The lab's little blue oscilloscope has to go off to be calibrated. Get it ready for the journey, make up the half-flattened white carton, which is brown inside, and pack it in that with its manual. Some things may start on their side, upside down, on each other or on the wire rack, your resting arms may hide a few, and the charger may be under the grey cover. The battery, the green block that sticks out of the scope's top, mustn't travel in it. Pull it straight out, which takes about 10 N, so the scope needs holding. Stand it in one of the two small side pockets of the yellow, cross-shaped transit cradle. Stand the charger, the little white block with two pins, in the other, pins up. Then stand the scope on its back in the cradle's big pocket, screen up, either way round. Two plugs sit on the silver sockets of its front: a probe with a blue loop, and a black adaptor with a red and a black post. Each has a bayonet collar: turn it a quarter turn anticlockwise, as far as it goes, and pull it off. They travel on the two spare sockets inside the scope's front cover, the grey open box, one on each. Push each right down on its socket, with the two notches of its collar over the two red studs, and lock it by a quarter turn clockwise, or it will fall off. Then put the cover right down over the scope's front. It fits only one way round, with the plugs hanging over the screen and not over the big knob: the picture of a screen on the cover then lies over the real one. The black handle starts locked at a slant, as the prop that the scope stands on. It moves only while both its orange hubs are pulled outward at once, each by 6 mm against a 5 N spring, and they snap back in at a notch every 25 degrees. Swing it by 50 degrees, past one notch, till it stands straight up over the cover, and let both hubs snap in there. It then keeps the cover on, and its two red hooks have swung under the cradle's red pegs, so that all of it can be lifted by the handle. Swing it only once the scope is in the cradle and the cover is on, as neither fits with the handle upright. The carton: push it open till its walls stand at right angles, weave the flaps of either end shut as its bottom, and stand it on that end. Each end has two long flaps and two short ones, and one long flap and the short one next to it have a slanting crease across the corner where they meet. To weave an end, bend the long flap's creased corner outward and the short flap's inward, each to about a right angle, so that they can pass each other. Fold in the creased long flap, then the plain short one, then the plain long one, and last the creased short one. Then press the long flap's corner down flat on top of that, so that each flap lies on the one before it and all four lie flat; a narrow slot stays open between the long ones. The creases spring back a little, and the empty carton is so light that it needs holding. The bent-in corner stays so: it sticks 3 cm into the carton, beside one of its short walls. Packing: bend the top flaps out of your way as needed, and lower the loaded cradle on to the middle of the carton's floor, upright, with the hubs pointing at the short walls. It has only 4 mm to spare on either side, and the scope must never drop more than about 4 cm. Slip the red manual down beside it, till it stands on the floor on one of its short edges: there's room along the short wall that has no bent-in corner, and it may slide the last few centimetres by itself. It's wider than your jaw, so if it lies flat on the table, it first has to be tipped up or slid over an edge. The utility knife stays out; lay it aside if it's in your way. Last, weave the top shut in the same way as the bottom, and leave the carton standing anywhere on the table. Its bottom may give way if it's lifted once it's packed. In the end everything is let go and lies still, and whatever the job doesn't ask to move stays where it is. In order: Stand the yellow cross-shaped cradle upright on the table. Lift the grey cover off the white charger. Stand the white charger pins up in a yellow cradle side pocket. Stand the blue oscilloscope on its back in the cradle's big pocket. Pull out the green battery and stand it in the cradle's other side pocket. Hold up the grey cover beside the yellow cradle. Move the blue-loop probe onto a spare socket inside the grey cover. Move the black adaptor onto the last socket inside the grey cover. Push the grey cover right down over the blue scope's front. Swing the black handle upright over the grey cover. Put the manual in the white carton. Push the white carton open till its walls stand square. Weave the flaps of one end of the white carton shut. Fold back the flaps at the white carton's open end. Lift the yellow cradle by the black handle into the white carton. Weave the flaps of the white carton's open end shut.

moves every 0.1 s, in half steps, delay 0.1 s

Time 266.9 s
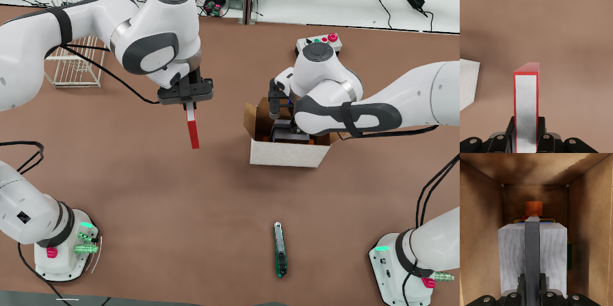C565 R553740388501600500507500600015e620612311 L473694381500600499401500489023e377609310

R500508500 L494484526500512500490
R500508500 L493484523501514498490
R500508500 L490482531498512499490
R500506500 L493486525500508500490
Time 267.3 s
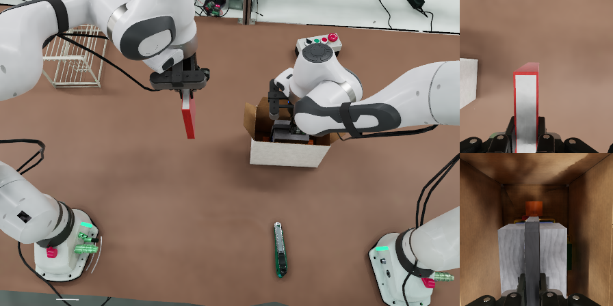C565 R553741388501600500507500600015e620612311 L470691389500600499400500499023e378609313

R500504500 L499488517500508500490
R500504500 L497490512501506498490
R500504500 L494490513498506499490
R500506500 L497492512500506500490
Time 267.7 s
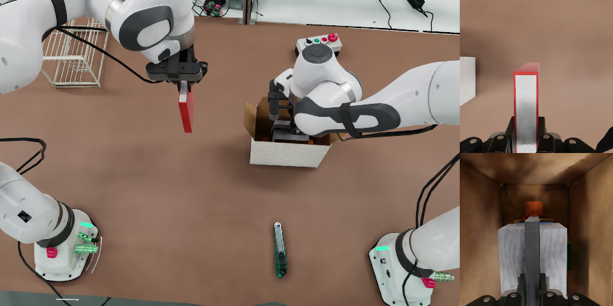C565 R553741388501600500507500600015e620612312 L469690391500600499400500503023e379609314

R500504500 L498490513500506500490
R500504500 L498490513
L498492508
L499496502
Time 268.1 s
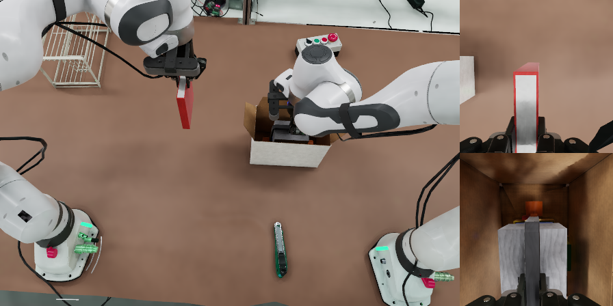C565 R553742388501600500507500600015e620613312 L469689394500600499400500506023e379609315

L502498496
L502496496
L501496498
L501496498
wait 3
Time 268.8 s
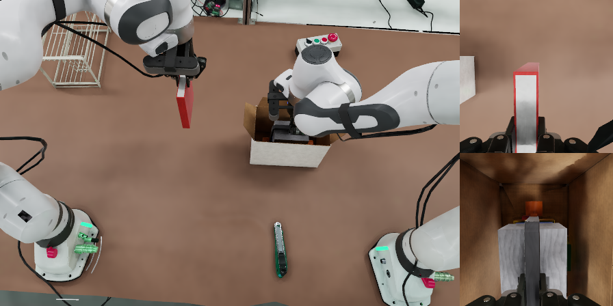C565 R553742388501600500507500600015e619613312 L469688394500600499400500506023e379609315

hold
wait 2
R501502498500500500514
R501502498500500500513
R501502498500500500513
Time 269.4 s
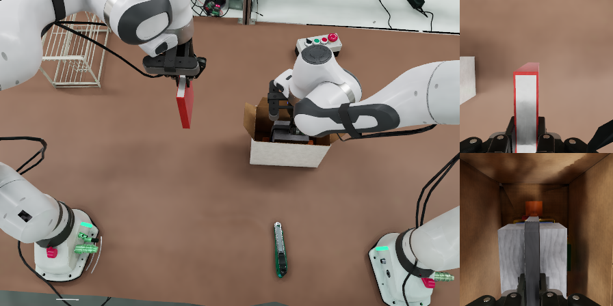C565 R553742388501600500507500600019e619613312 L469688394500600499400500506023e379609315

R498498499500500500505
hold
hold
hold
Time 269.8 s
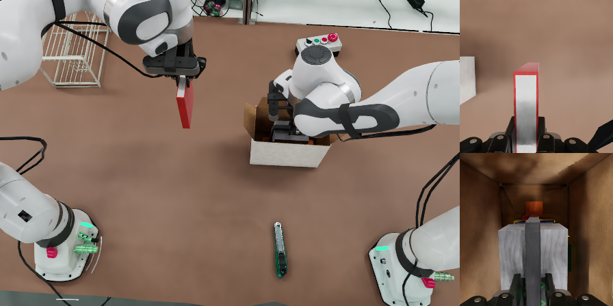C565 R553742388501600500507500600028e620612311 L469688394500600499400500506023e379609315

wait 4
R500470500
R500440500
R501420498
R500426496
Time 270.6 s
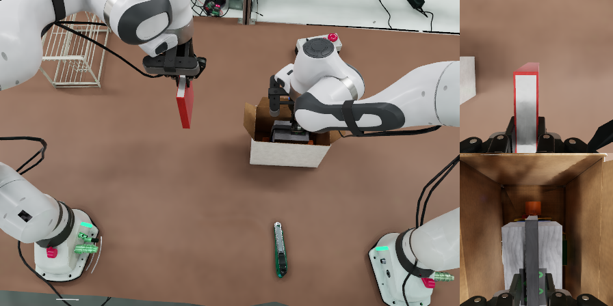C565 R553734388502600501507499600028e621611308 L469688394500600499400500506023e379609315

R498436499
R500432500
R505428498
R510430498
